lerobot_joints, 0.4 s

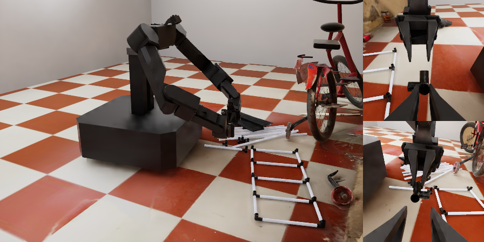R joints -42 31 65 -52 1 56 -49, 537 -117 254, -3 97 -25, 100 5 7, 33. L joints 43 -19 -74 58 23 -43 18, 528 -42 250, 1 -95 -32, -100 1 -4, 14. Torso joints 328. Base. Camera 855 -1695 878, -32 88 -34, 94 34 0
{"right_j1.pos": -42.0, "right_j2.pos": 30.8, "right_j3.pos": 65.1, "right_j4.pos": -52.0, "right_j5.pos": 0.9, "right_j6.pos": 55.8, "right_j7.pos": -48.7, "right_grip.pos": 33, "left_j1.pos": 42.7, "left_j2.pos": -19.2, "left_j3.pos": -73.7, "left_j4.pos": 57.9, "left_j5.pos": 23.4, "left_j6.pos": -43.1, "left_j7.pos": 17.7, "left_grip.pos": 14, "t1.pos": 327.7, "forward.pos": 0.0, "left.pos": 0.0, "turn_left.pos": 0.0}

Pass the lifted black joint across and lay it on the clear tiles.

{"right_j1.pos": -41.3, "right_j2.pos": 30.5, "right_j3.pos": 64.8, "right_j4.pos": -52.0, "right_j5.pos": 0.6, "right_j6.pos": 55.7, "right_j7.pos": -48.7, "right_grip.pos": 33, "left_j1.pos": 42.7, "left_j2.pos": -19.2, "left_j3.pos": -73.7, "left_j4.pos": 57.7, "left_j5.pos": 23.4, "left_j6.pos": -43.2, "left_j7.pos": 17.7, "left_grip.pos": 0, "t1.pos": 327.7, "forward.pos": 0.0, "left.pos": 0.0, "turn_left.pos": 0.0}
